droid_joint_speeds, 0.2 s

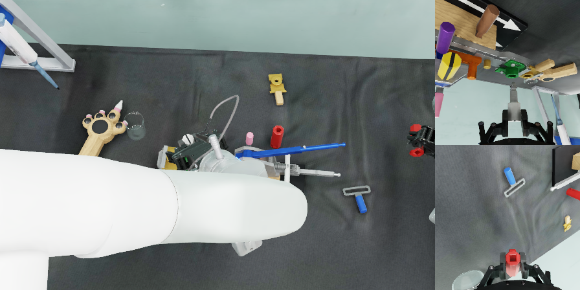R joints 96 44 -120 -63 -23 -43 23, 576 -268 125, 32 33 -89, 24 88 42, 19. L joints -112 3 139 -91 0 34 -59, 538 121 155, 61 38 -69, -53 85 -1, 18. Camera 141 45 955, 45 4 -89, 8 -100 0

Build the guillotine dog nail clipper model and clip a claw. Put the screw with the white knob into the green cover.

[0.00, 0.00, 0.00, 0.00, 0.00, 0.00, 0.00, 0.91, 0.06, -0.08, 0.00, 0.03, 0.00, 0.09, -0.03, 0.93]
